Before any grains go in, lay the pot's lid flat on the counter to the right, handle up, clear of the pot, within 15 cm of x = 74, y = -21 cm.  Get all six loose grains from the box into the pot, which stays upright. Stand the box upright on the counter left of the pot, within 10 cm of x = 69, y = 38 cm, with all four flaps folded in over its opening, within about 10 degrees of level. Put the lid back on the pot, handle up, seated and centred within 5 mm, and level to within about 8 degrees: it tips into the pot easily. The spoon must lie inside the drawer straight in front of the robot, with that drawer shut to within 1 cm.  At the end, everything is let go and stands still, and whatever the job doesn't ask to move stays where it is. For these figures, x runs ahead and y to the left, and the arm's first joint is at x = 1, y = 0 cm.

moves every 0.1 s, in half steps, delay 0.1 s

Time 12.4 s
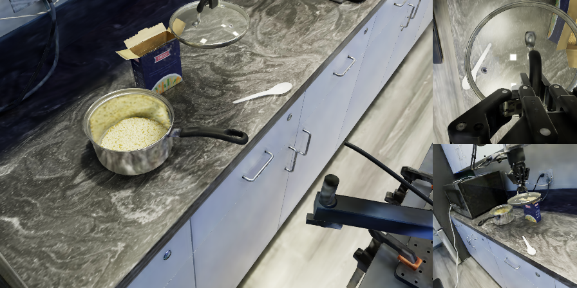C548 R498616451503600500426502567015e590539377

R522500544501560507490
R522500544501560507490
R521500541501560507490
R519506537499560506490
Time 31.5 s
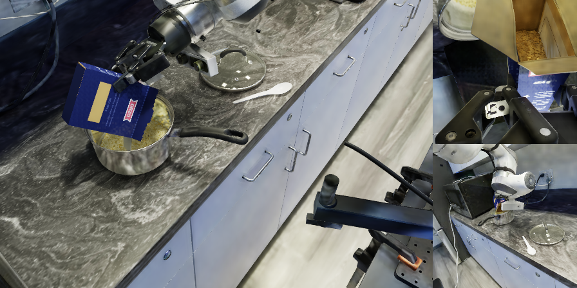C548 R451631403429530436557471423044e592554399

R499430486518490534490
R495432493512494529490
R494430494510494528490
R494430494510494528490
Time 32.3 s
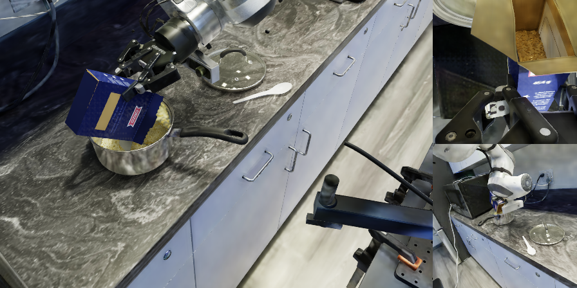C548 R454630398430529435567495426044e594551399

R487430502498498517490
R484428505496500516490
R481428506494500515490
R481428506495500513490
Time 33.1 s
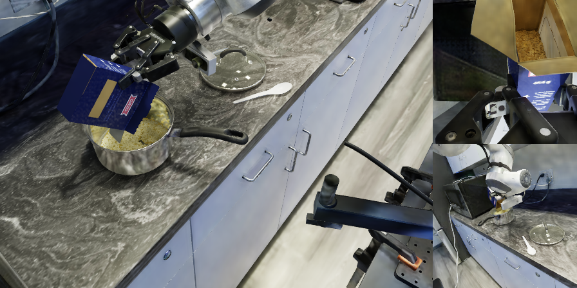C548 R453621399428524434568501426044e596549398

R495506502
R496510500
R496510500
R497510501
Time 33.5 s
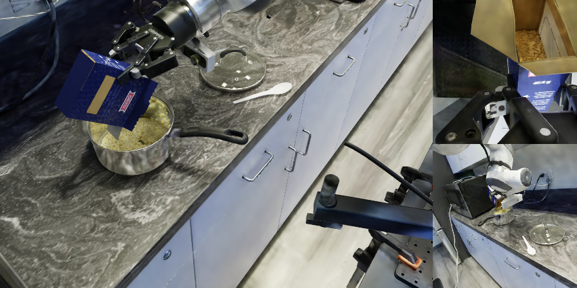C548 R453621399429523434568501427044e596549399

R496506503
R496504503
hold
hold
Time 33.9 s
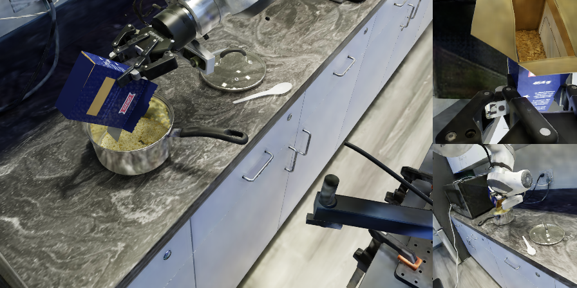C548 R453622399428522434568500426044e596550399

hold
hold
R500502496
R502502496
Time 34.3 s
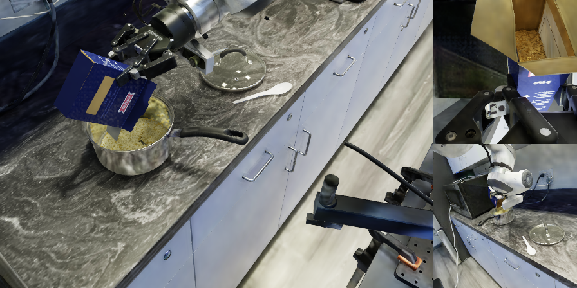C548 R453621399429522434568500427044e595550399

hold
hold
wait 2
R502468501514496503490
R502436501531490505490
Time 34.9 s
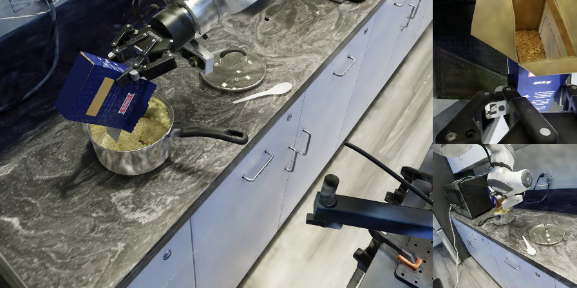C548 R453621399429523433569500427044e596549398

R505422491545484506490
R507418479551482507490
R512438470555480502490
R515462467555482500490
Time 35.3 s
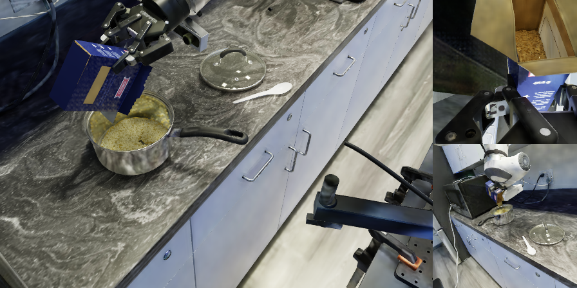C548 R452611397434535433575518436044e596545394

R516484470556482498490
R514498474556484498490
R517506473556484501490
R516508470556484501490
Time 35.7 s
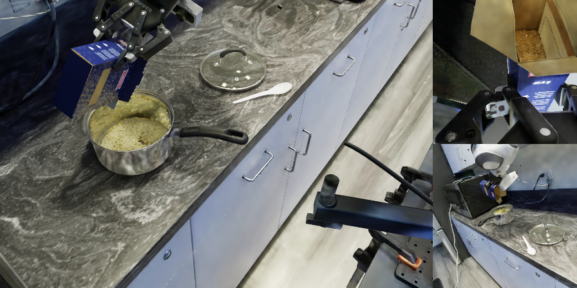C548 R453608392442553438581532452044e596540386

R519508469558484502490
R523510469558482502490
R526510468560482502490
R528510469560482502490
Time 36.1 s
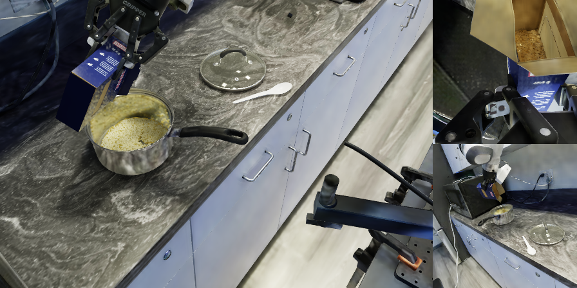C548 R454609386449568448586542470044e597536380

R528512469560482502490
R528512469558480502490
R528514469558480502490
R527514471557482503490
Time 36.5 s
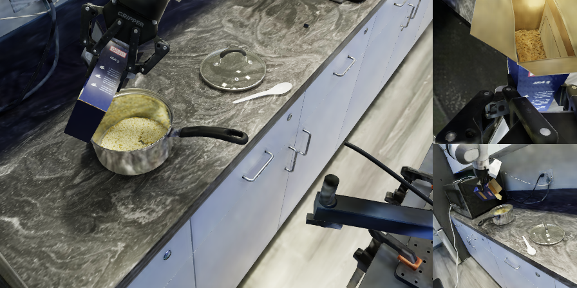C548 R455611380454581463588547493044e598533373

R526516468556482505490
R527518467555482507490
R528522460554478509490
R530526457552476509490
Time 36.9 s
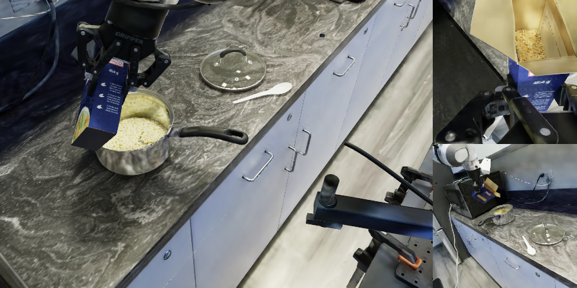C548 R457613374456588481587547516044e599530367

R531530455551474511490
R531532455550474513490
R531536455550474513490
R530538452550472513490
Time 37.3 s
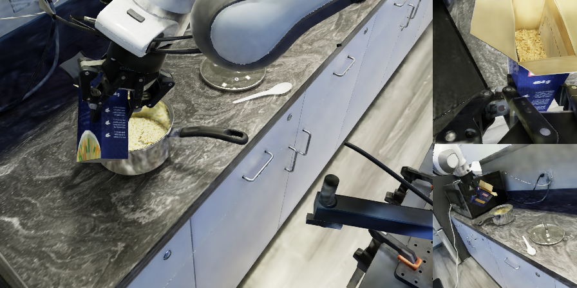C548 R458619367454589497581543539044e600529362

R530538452550472513490
R529538450547470514490
R528538452547470514490
R525538452545470513490
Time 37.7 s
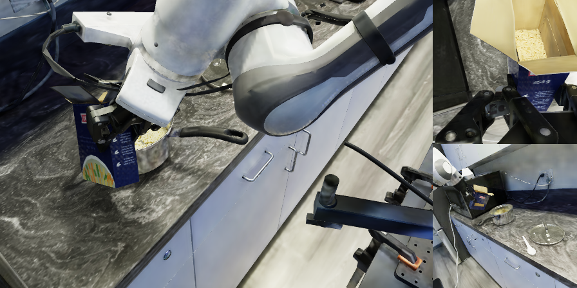C548 R460626361450585514573533560044e600529358

R524542456544470515490
R522548455542468515490
R518564458539468516490
R514578460539468516490
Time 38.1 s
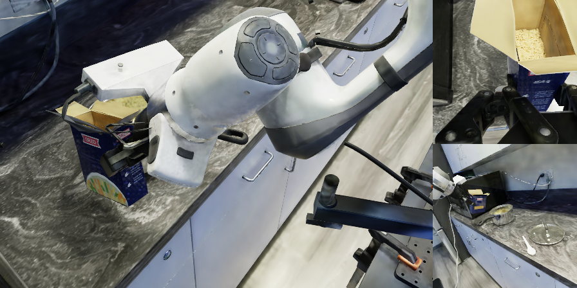C548 R462632357441576529562519577044e598529356

R510592464536468517490
R507598470537468515490
R505574478525478509490
R502566479517482507490
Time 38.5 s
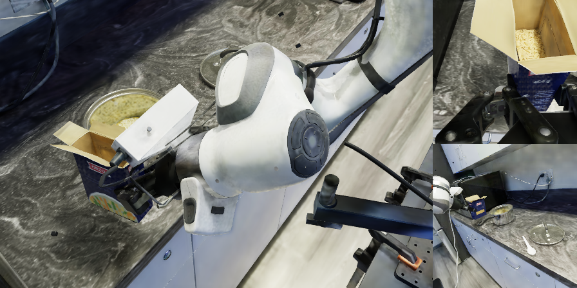C548 R464644356431564534549507587044e593532354

R500558479513486505490
R499554481512488504490
R501554480510490503490
R504550480508490502490
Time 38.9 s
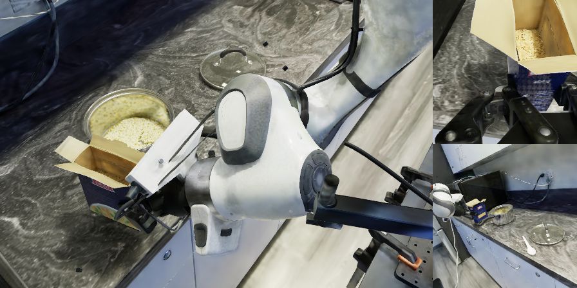C548 R463651356427558535545502589044e589535353

R504544480504492500490
R507538479501494498490
R507534479499494497490
R507532479497494496490
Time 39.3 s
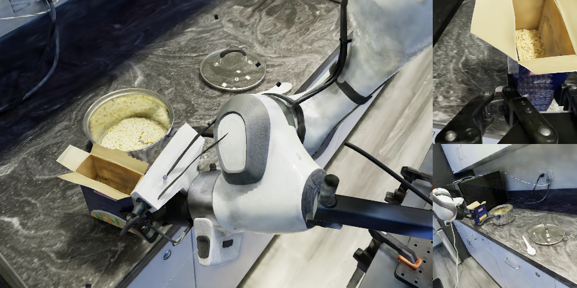C548 R463655356426556536543500590044e586537352

R507534479497496496490
R509534480
R509530480
R509524480499496497490
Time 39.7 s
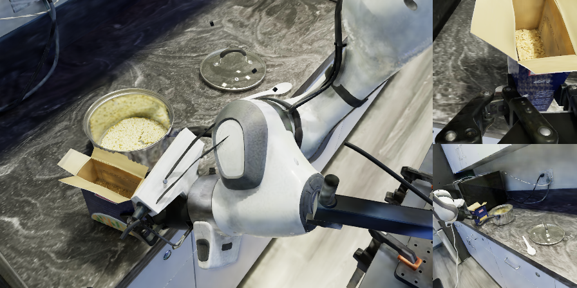C548 R463657356426557536543500590044e585538352

R509518480499494497490
R510516478499494497490
R510516478497494496490
R510516478497496496490
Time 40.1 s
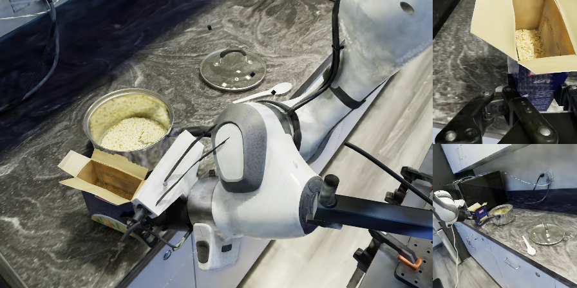C548 R462658356425556535543500590044e584538352

R510514481
R510512485
R508506493
R508506498
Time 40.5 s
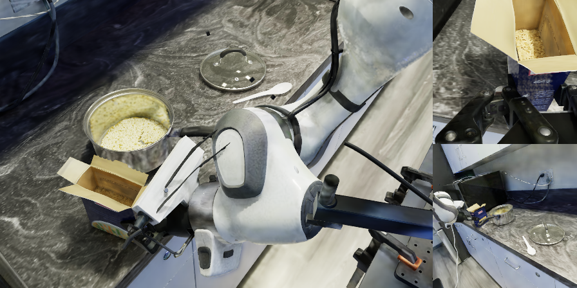C548 R463659353425557534542500591044e584538352

R508506498
R507506499
R507506499
R507506499
R507506499
R507506499499500497519
R507506499499500497519
R507506499499500497519
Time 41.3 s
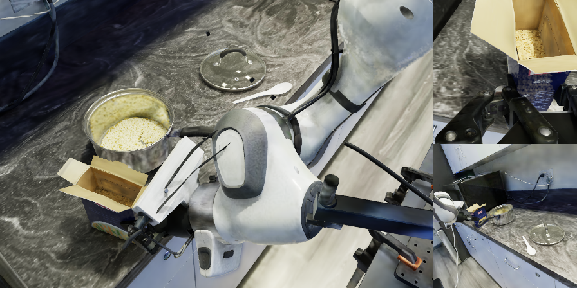C548 R463660353425558534541500591050e584538352

R504502502500500500512
R497494505
R494492506
R494492506
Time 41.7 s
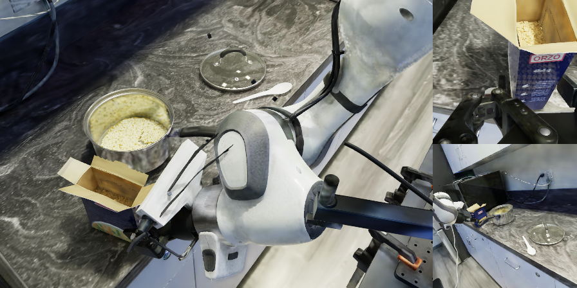C548 R464661353426559533541500591062e584538352

R494492503
R495492502
R493492501
R495492502
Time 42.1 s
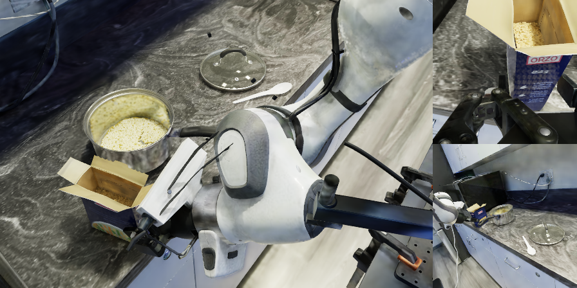C548 R464661353426559533541501591062e584538353

R495494502
R524486490501500498500
R551480477500500496500
R577474466499500493500
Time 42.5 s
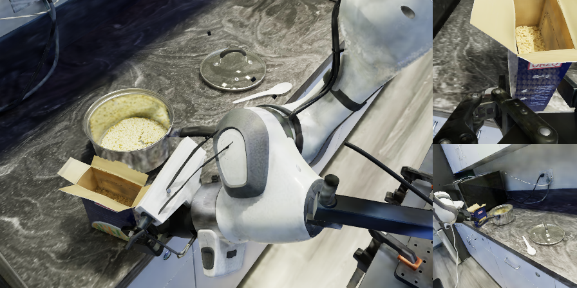C548 R464659352425558533541501591062e586537352

R573478473499502493500
R576468477498502492485
R574460480498502490485
R559456486499502488466
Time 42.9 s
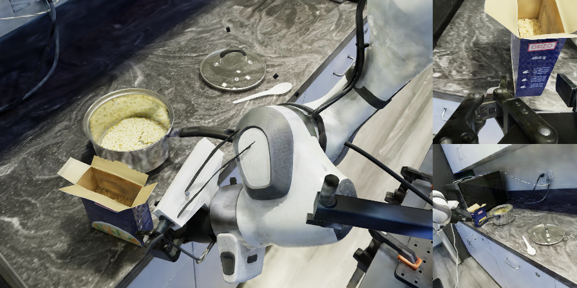C548 R472655348426560532541502591049e592533351

R544454490499502488476
R528454494499500488460
R519458499498500487464
R502458505495498484470
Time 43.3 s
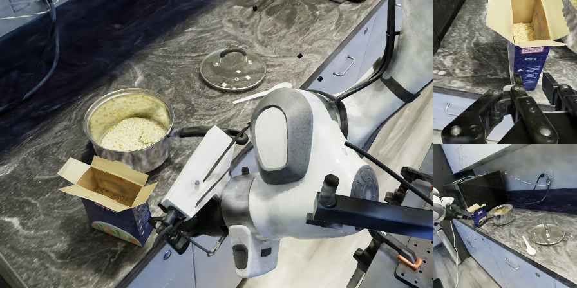C548 R475648346428562532542501591019e598529351

R490456515494500481480
R470454522492498480490
R455454526491498479500
R441468525492496482500
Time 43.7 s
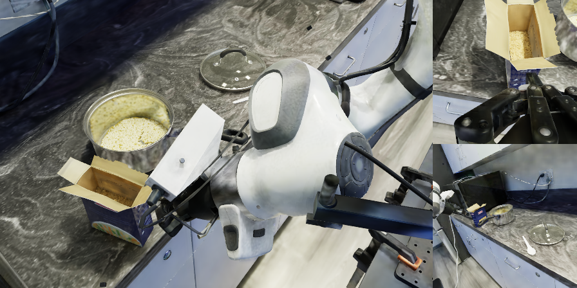C548 R473641349434568532543500590000e601528352

R434482526492496485500
R443508517492494485500
R453534511491494486500
R461550504491494486500
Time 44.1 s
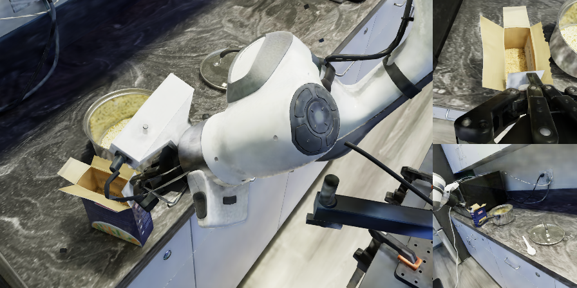C548 R466637353438573530543499590000e599529353

R465556502491496486500
R471544498492496489500
R476530494495496493500
R476494498491496486500
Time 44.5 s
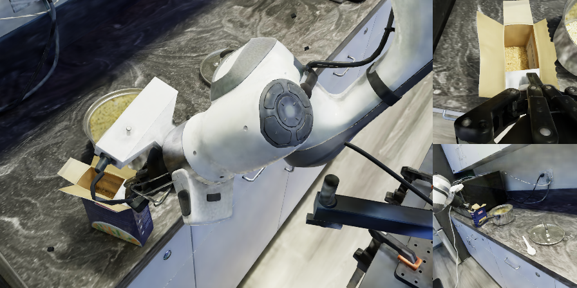C548 R464641355441575529543499590000e595531355

R479484500489496483500
R473446508485496476500
R476448510490498481500
R486460518486506475500
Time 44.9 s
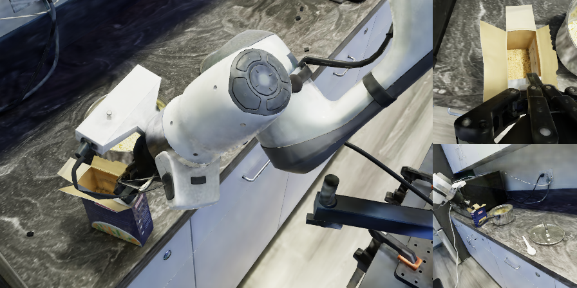C548 R461635356448582524543501590000e595531356

R498480521482514470500
R503500529475520462500
R503508533472522460500
R497514535470524459500
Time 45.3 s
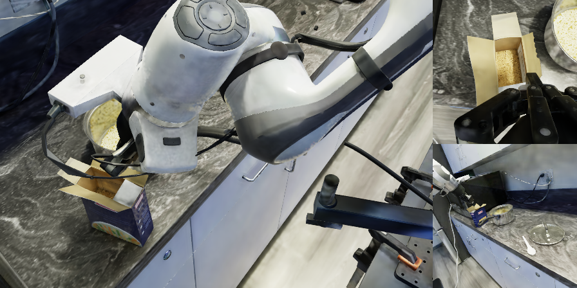C548 R463631361464591522553501585000e595531358

R491520534467524460500
R488524532465524459500
R484526530463524460500
R482534525465522463500
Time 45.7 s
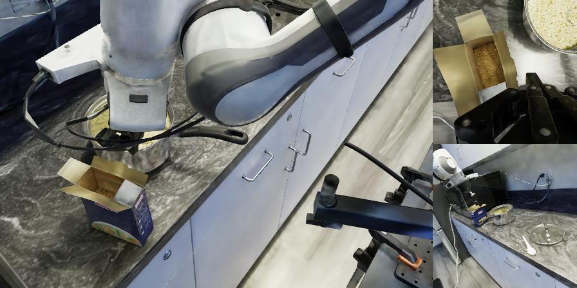C548 R466632368485598514566499575000e590535361

R479542518466520466500
R476570503474512477500
R474592489480504487500
R478586482484498492500
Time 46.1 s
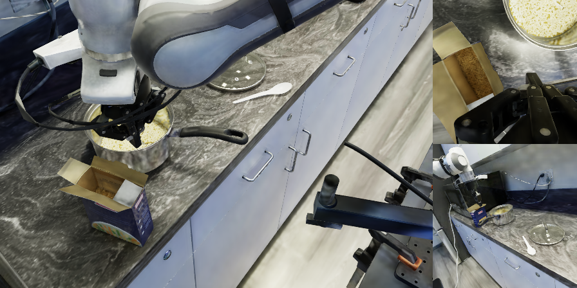C548 R465638373499600505573498568000e583541366

R482562479487498495500
R480532482489498499500
R474500472492498502500
R471482464492498502500
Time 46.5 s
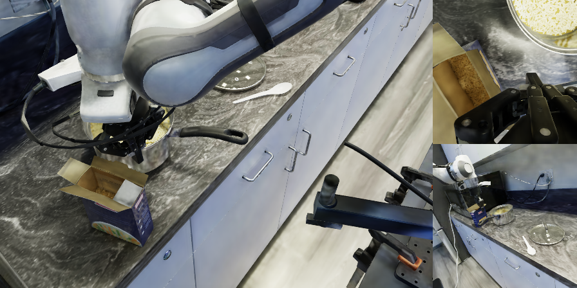C548 R465645372502600503573497568000e579545367

R472472455492498502500
R474470452493498501500
R483480459492498498500
R489492469493500496500
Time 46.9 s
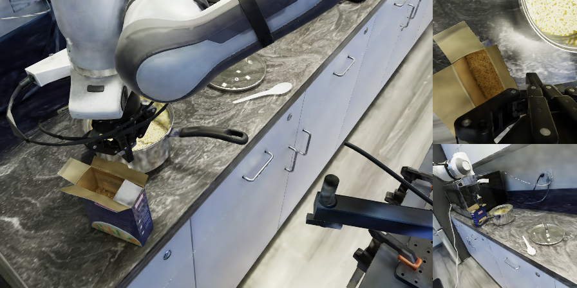C548 R462639368499600503572499569000e579545366

R486502463493500496500
R481508451493500496500
R482512454493500496500
R477514449493500496500
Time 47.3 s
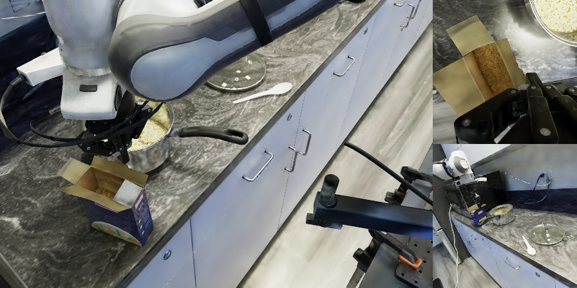C548 R461638365499600503572499569000e578545365

R477514454493500496500
R476514456495500497500
R479514464495500497500
R483522473495500497500
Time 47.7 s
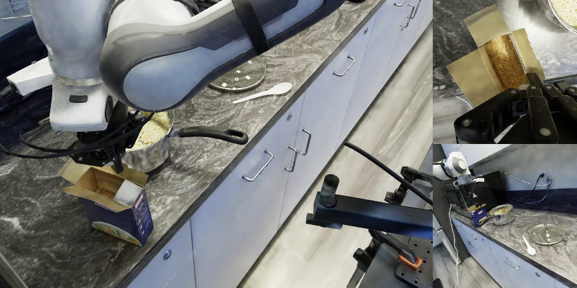C548 R459638360500600502573499569000e577546364

R487528482495500497500
R489532487
R490534488
R488536489
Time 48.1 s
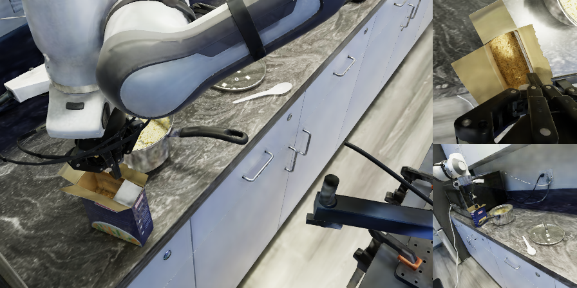C548 R459640359500600501573499569000e576547363

R488532489
R485526490
R485522490
R485518490
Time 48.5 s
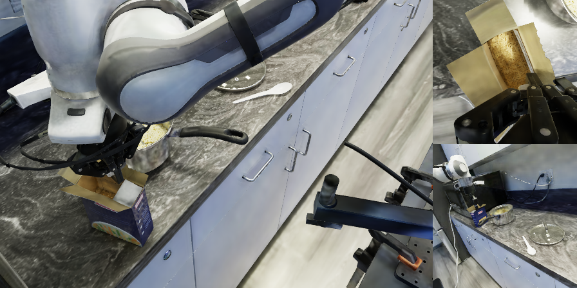C548 R459642359502600501573498569000e575548364

R484516492
R484516492
R485516490
R489512492
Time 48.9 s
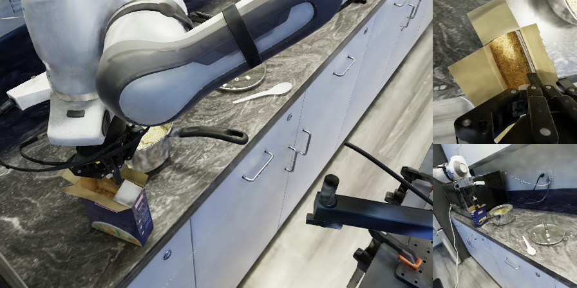C548 R458643359501600501573499569000e575549363

R492508494
R497508494
R499508497
hold
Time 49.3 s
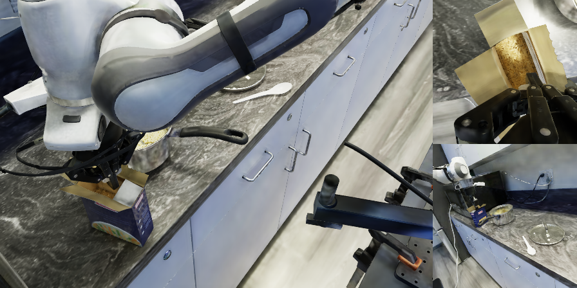C548 R457645357501600500573500568000e574550363

R503494504
R503490504
R503490504
R505492503
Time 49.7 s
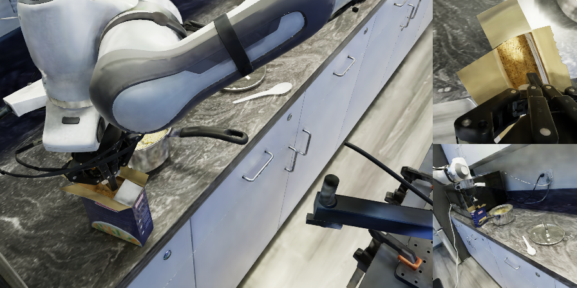C548 R456644357500600499573500569000e573550363

R508494502
R508496502
R508496502
R508496502
R508496502
R509498500
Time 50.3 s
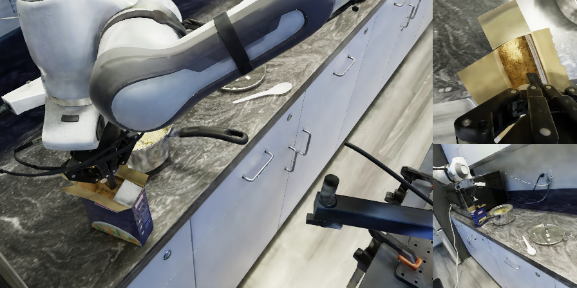C548 R456644358500600500573500569000e573550363

R509500500
R509500500
R507502499
R505502498
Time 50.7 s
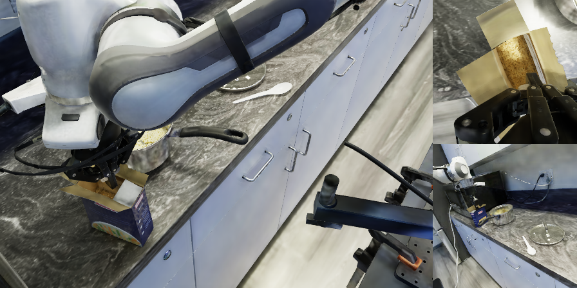C548 R457644358501600500573500569000e574550363

R504502500
hold
hold
hold
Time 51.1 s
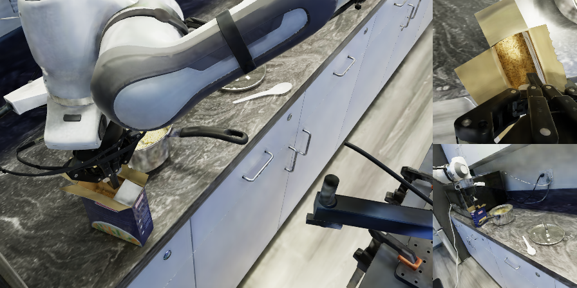C548 R457644358501600500573499569000e574550363

hold
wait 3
R499464506
R501428514
R514428542
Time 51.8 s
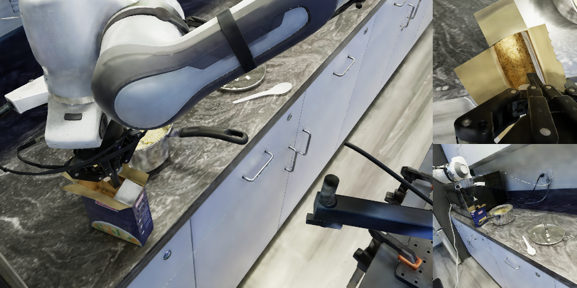C548 R458642359501600500573500569000e575548363

R525440563
R527464569
R529502561
R527526544
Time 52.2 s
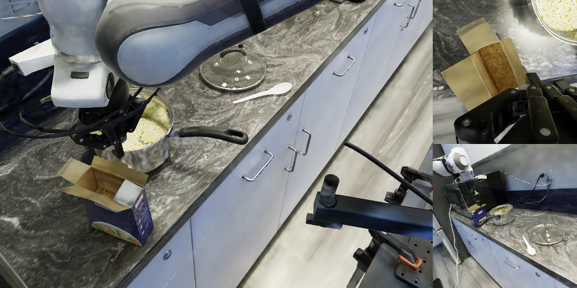C548 R461634369500600500573500568000e579545365

R519536528
R506536510
R498530499
R491526495
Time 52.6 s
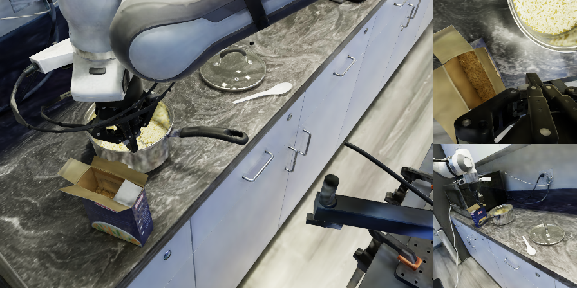C548 R464639372502600499573499568000e580545367

R489522494
R487522495
R486522497
R485524499
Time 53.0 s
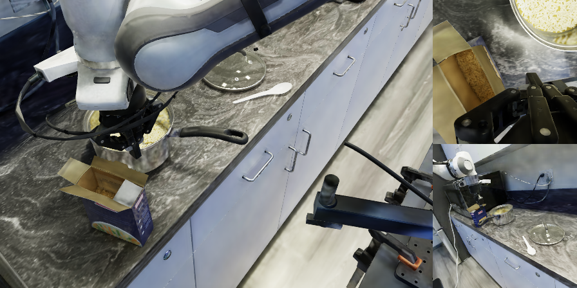C548 R465642371502600499573499569000e580545367

R482520500
R482516500
R481512501
R480510503
